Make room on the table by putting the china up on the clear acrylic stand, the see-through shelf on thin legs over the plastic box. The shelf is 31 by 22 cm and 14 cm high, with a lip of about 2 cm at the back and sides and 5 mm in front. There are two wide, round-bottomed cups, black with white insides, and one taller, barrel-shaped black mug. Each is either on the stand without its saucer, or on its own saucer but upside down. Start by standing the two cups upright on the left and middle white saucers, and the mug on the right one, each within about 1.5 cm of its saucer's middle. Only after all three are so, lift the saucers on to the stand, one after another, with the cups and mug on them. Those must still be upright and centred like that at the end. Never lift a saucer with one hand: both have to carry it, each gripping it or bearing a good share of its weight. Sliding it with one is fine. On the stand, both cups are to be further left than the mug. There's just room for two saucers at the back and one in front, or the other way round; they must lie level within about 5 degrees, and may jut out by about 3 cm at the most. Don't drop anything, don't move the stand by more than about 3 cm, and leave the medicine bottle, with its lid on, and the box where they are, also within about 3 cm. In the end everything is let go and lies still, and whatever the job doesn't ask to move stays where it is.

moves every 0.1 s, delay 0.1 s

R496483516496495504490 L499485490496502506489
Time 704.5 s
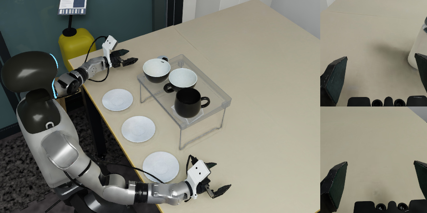C547 R554731399590505543543497410082e465719373 L467731545586511550551484415082e408714481

R492466532492489508490 L498469480492504512489
R488453544489485511484 L500454470489507515482
R487452546489485512489 L500451467488507516487
R481455545490485513484 L499459465486506517482
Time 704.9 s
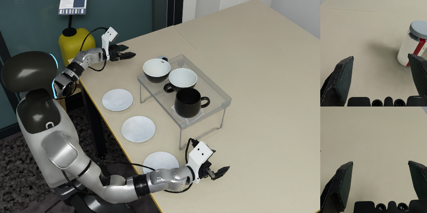C547 R551717412582518554556491418063e468714372 L467718539586528544549484414060e406712483

R476459541490486515489 L499461464486506517488
R467464537490487516484 L501468460487505518482
R461467534490488516489 L502473457487504519488
R462474528491490515486 L505482460489502516491
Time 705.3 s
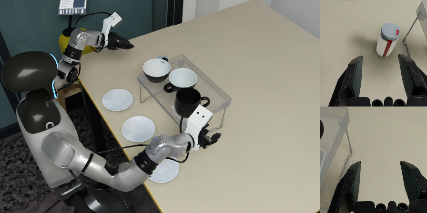C547 R541701427569535563570490429043e476702376 L468701526580548535548483414037e410700487

R467479522492492513491 L508489461490504513500
R471483518493494512495 L512492463491504510500
R480489512495496509500 L508493474494503506500
R481490514495496509500 L514497477496501503500
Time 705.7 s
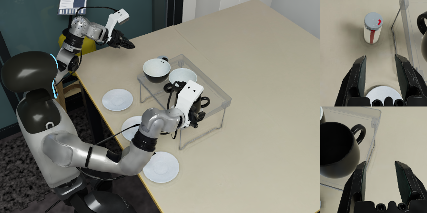C547 R530692435559547566577492436035e479690381 L470696515574561530549483414034e414690487

R478488518495495510500 L521499477498500502500
R474482522495494511500 L527495473498499501500e518496492
R474493529497495511500 L529497477500497500500e518498491
R478503534498497511500 L533501478501496499500
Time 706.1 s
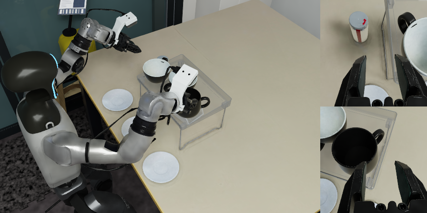C547 R523686441553555565580494440035e479680385 L478696508571563531551485415034e419689485

R482506534499498509500 L534502480502496498500
R489502521500499506500 L520499491502496498500
R493504517501500504500 L508497498501497499500
R495505517502501503500 L501496501
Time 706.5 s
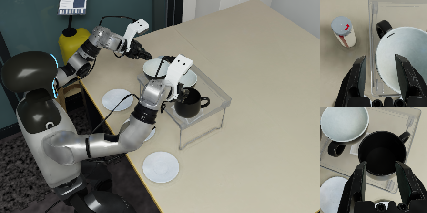C547 R519689450548560564581498441035e479678391 L486697502571562534552485416034e424690482

R494505521503500503500 L501497501
R496503517503501503500e499499503 L501497500
R497502514503501502500e500496499 L501498500
R496503512502500502500 L501498500
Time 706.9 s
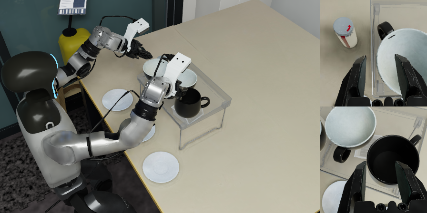C547 R518691456548560564580500440035e479679394 L486697502571562534553486416034e425690481

R495502513502499502500 L500498500e504502497
R497501510 Le504502497
R496501510
R497499511502500502500 L499500502
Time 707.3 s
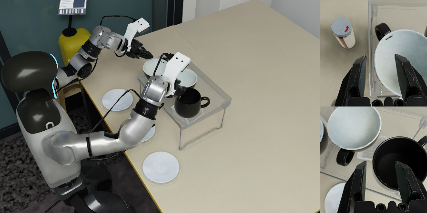C547 R517693459547560565581501441035e478679395 L486696502571561534553485417034e425690481

R497498508
R498498505
R499497503e500495497
R499496503e500495496
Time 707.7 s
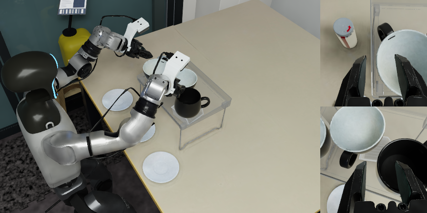C547 R516693460547560565580502440035e478678396 L486696502571562534553485417034e425690481

R498497503
R496497504
R498496501
R499497500
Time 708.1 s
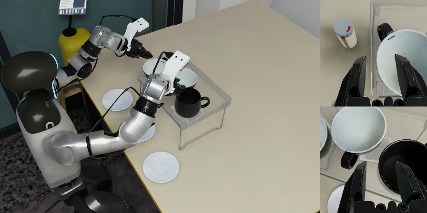C547 R516693461546560565580503441035e478678395 L486696502571561534553485417034e426690481

hold
hold
hold
hold
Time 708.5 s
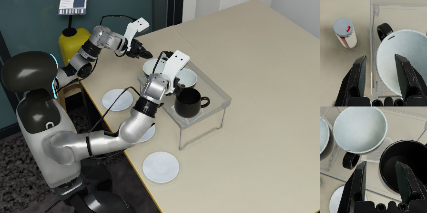C547 R516692461546560566581503441035e478678395 L486696502571561534553485417034e426690481

hold
R502509503 L503509501
R504518507501499500500 L507518502499500499500
R505523509 L509523504
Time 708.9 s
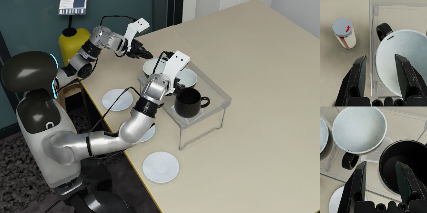C547 R516695462545560566581505441035e478679395 L487699502571561533553484416034e425691481

R505521508 L508521505
R504517508 L507518505
R504517508 L507517504
R503512505 L505512503
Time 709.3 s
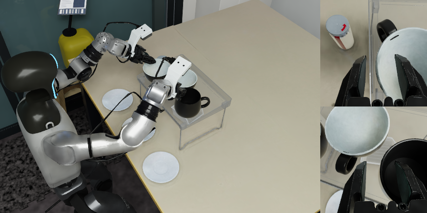C547 R517701465545559567581505442035e479682395 L490705503572561533553484416034e425694481

R502507502 L502507502
R501503500500500499465 L500504501500499500466
R501502500500500499465 L499504501500499500466
R501501500500500499480 L499503501500499500480
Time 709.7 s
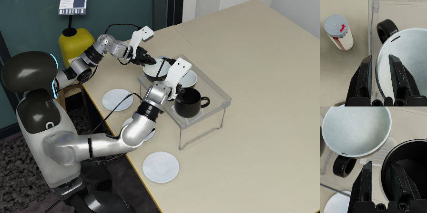C547 R518702465545559567581504441010e479683396 L491706504572561534553484417010e425694480

R500501500500500500491 L499503501500500501491
R500501500500500500490 L499502501500500501491
R500501500500500500490 L499503501500500501491
R500495500 L499496500
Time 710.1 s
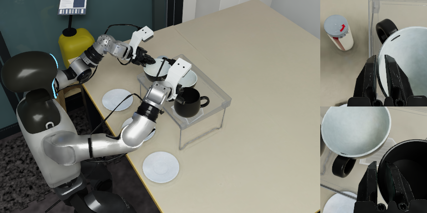C547 R518702465545559567581504442010e479683395 L491706504572561534553484417010e425694481

R500489500 L500490500
R494480488502499499490 L487482502501502497491
R488470478505498497490 L476474503502504493491
R482471470507493496490 L467475504503508490491
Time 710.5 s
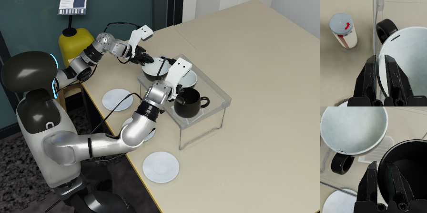C547 R518700460547559566580503440010e479683392 L486704506571561535554486417010e422695482

R477477470508489497490 L465480502502511489491
R479485471507489497490 L465488502502512491491
R479487471507488497490 L467490500501513491491e458505514
R478488469507486497490e492501456 L466492500501514491491e453502512
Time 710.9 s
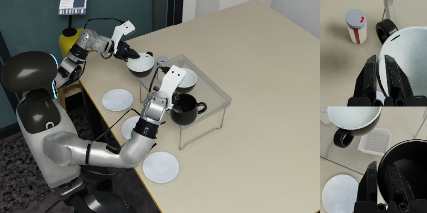C547 R511696449540554574586505450010e479686379 L473703509579555528543484411010e410699487

R480489466506486497490e488498453 L465495502501513492491
R479494468506486497490 L473503498501514493491
R477500472506485498490 L476511502501513496491
R484499475505489497490 L482511503502511497491e464497498
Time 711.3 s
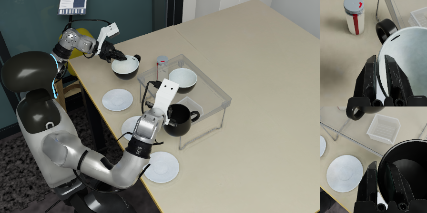C547 R502699436527553581593507465010e475688365 L461709509583555513527482405010e395700489

R487503484504491496490 L490514503502510498491e472496498
R488511490503492496490 L497521499501511499491
R488520490500493497490 L498530497500512501491
R489522491499494497490 L496531500502511502491
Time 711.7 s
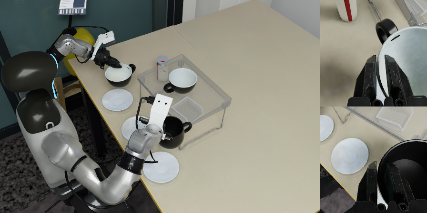C547 R496707430517554582596508475010e469691356 L458719508582557502515481403010e387701488

R490523492499494497490 L496530502502510502491
R491526492499494497490 L497530502502510503491
R492525493499494496490 L498526503502506502491
R494521495499495496490 L499521503501504500491
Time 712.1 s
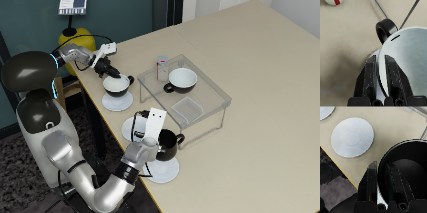C547 R491719426511558581598507482010e464695351 L456732508578562493505483402010e385703487

R496518496499496497490 L500515503
R497515497500497498490 L500509504501501498491
R499510498 L500503504
R500508499500499498490 L500498503
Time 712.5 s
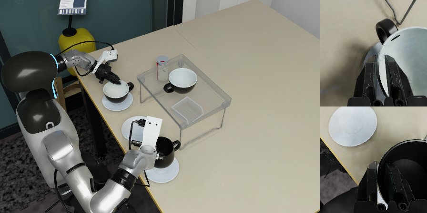C547 R488726425508559580599506486010e462698350 L456738508578563491503483402010e385705486

R501507499 L501495503
R500509498 L501494503
R501507499 L501493503
R501506500 L501493503
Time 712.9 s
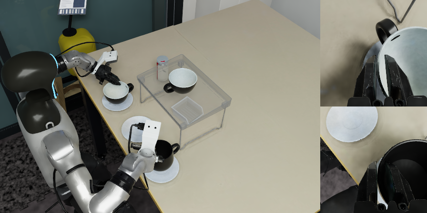C547 R488730424508559580599505486010e461699349 L456738507578563491503483402010e385705486

R501506500501499499490 L501493503
R501506499 L501495503
R502505499 L500497502
R503502499
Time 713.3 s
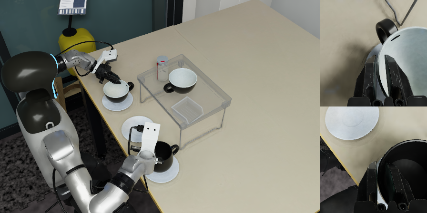C547 R487732424507559580599505488010e460700349 L456737508579561492503483402010e385705486

R503500499
R502498499
R502497499
R502498499
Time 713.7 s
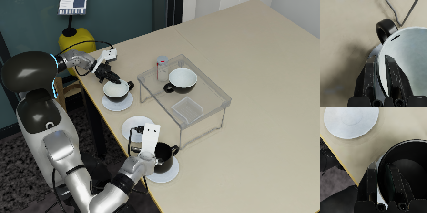C547 R487733424507559580599505488010e460701349 L456737508579561492503483401010e385705486

R503497499
R503497500
R502498500
hold
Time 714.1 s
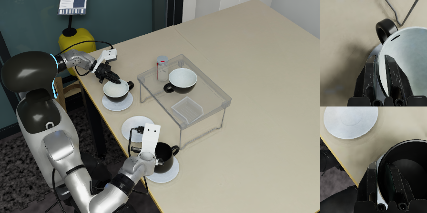C547 R488732424508559581599504487010e460701349 L456737508579561492503483401010e385705486

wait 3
R501506499499500502490 L500506499497500499491
R502513499499500504490 L499512498495500498491
R501515499499500504490 L499514498495500499491
R499514500 L498514499
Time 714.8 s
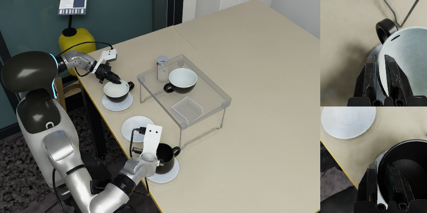C547 R489735424507559580599507486010e460701349 L456739508580559490503479402010e385706486

R498507500 L499509499
R497504501 L499506498
R497503501500499501518 L500504498500501500519
R498503500499499501518 L500504498500501500519
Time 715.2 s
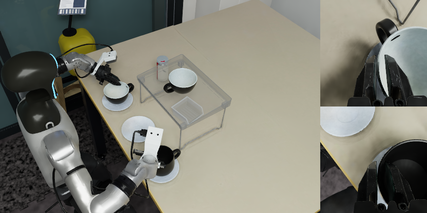C547 R489736424507559581599506486013e460702350 L456740508580558489502479402013e385707485

R497503500499499501515 L499505498500500501514
R497505499 L498507498
R497505499 L497506498
R497504499 L498504499
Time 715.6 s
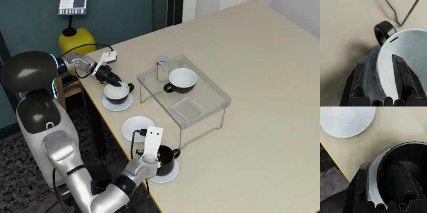C547 R489736424507559580599506487027e460702350 L456740508581558489502479402027e385707485

R498502499 L499503499
R499494497 L496495500
R499486494 L493488501
R500474488 L488475501
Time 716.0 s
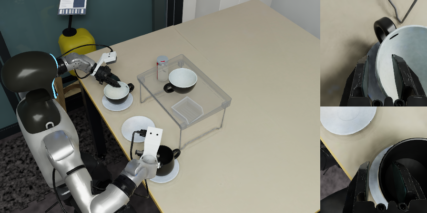C547 R488736423506561579599507487027e460700349 L455740508579560490503479402027e384706485

R499465486 L486465501
R505463503504501497500 L490473500
R510466521506501493500 L497485498
R512472531507501492500 L500495498
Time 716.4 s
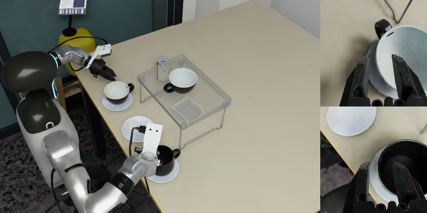C547 R490723423509557582599502488027e461696349 L451732509580560490503479402027e381702486

R510480529505502494500 L500497499
R511481530505502494500 L500498500
R512481529504503494500 L500498500
R513482529504503494505
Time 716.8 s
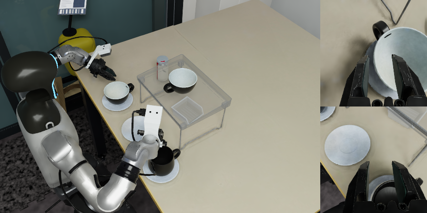C547 R494714435515549586599493487027e468697356 L451731509580559489502479402027e381702486

R514482529504503494505
R514482529505503494500
R516481528504503493500
R516479529504503492500
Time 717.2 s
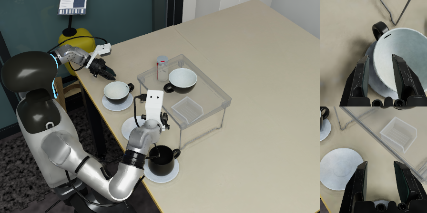C547 R498706446519542589598486485032e474697365 L451731508580559489502479402027e381702486

R517479529504504491500
R516481531503503493500
R515483533502503494500
R514484532501502495500
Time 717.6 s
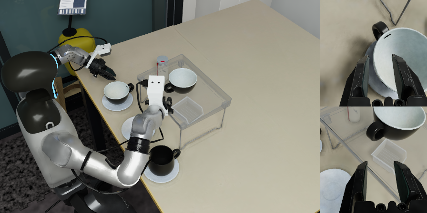C547 R502698458524536590596479483032e478694376 L451731508580559489502479402027e381702486

R511490534497501498500
R509493536495500500500
R507497535493500502500
R507501521494501502500
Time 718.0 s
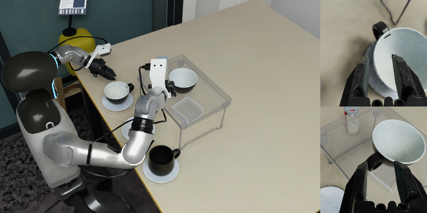C547 R504695471523539589596478485032e479689388 L451731509580559489502479402027e381702486

R506501518494501501500
R504499517495500501500
R502498520496499501500
R503498515497499501500
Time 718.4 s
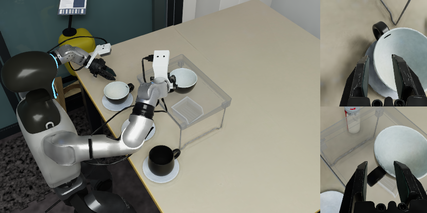C547 R505696477522546586597480486032e478684397 L451731509580559489502479402027e381702486

R503497513497499500500
R502496511
R502496510498500499500
R501496510
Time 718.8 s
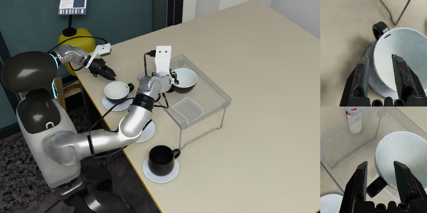C547 R505697481520549585597482487032e476681402 L451731509580559489502479402027e381702486

R501495510498499499500
R501495509
R501495506
R501495503
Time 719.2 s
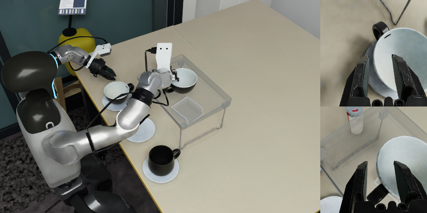C547 R505698483519551584598483488032e475679405 L451731509580559489502479402027e381702486

R500494502
R499493502
R499493503
R499493503
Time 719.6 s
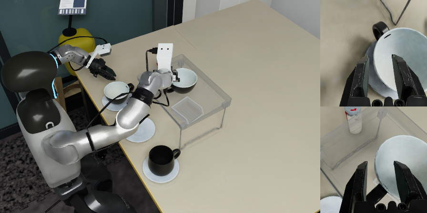C547 R505697483519551584598482488032e475679406 L451731509580559489502479402027e381702486

R500495502
R500498501
hold
hold
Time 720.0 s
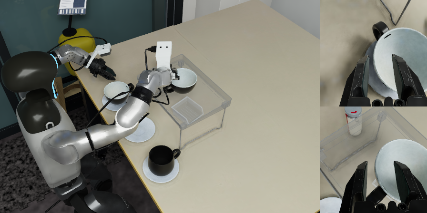C547 R505696484520550584598481489032e474678407 L451731509580559489502479402027e381702486

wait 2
R501509505
R502518509
R503522511
R506522508
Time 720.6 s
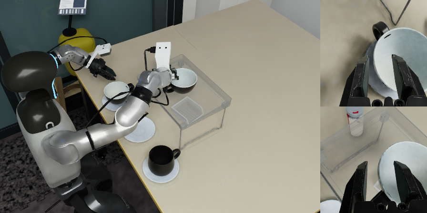C547 R505700487519550584598481490032e473679409 L451731509580559489502479402027e381702486

R506519507
R505519507
R504513503
R504506500
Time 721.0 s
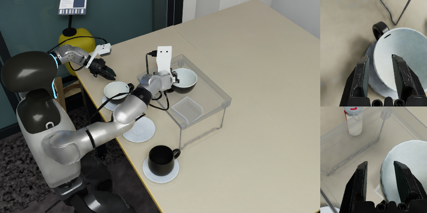C547 R506706490519550584598481489032e471681412 L451731509580559489502479402027e381702486

R503501499500501499468
R502502499500501500468
R500501500500501500481
R500501499500500500491
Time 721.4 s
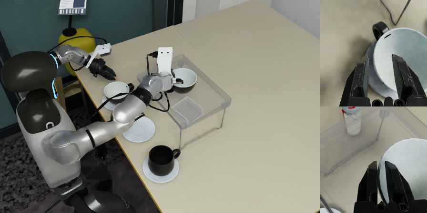C547 R507706490520550584597480489010e471681413 L451731509580559489502479402027e381702486

R501501499499500500491
R501501499500500500491
R501496499
R499489500
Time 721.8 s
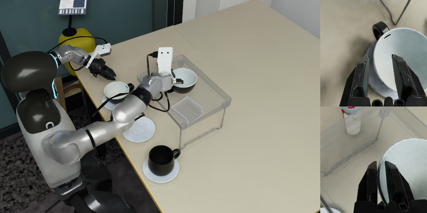C547 R507706489520550584597480489010e472682411 L451731509580559489502479402027e381702486

R488484493502500500491
R477478487504499499491
R473477490505497498491
R462478493506492499491
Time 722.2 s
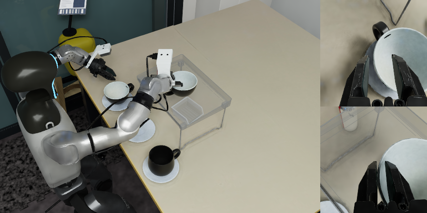C547 R503704484521551584597480488010e475685404 L451731509580559489502479402027e381702486

R464482488507491499491
R467484484506492499491
R463483485507490499491
R462484484507489499491
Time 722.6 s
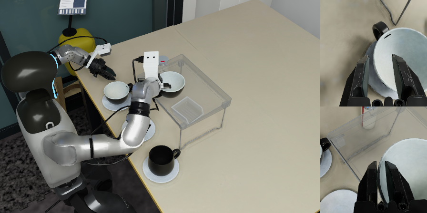C547 R491702479513548587598480496010e478689396 L451731509580559489502479402027e381702486

R464486481507490500491
R463485482507489500491
R463485481507489500491
R465486481507490499491e499513488
